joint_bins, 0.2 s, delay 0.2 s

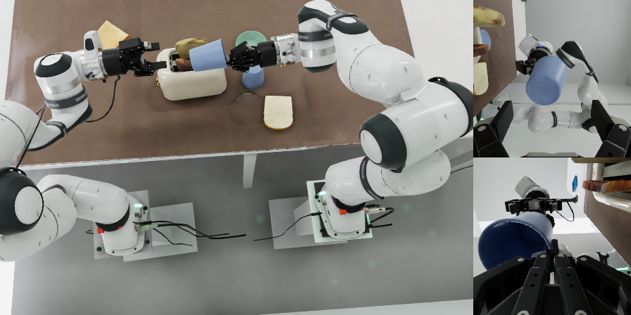R joints 2 -9 16 -144 100 98 -44, 372 -8 257, -11 99 -1, -3 -2 -100, 3. L joints -20 -28 16 -154 -88 100 37, 378 154 302, 8 -100 0, 1 0 100, 88. Camera -178 -26 1145, 27 -1 -96, -7 -100 -1

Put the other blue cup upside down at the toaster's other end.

130 130 129 128 132 128 125 0 128 128 128 128 128 128 128 255
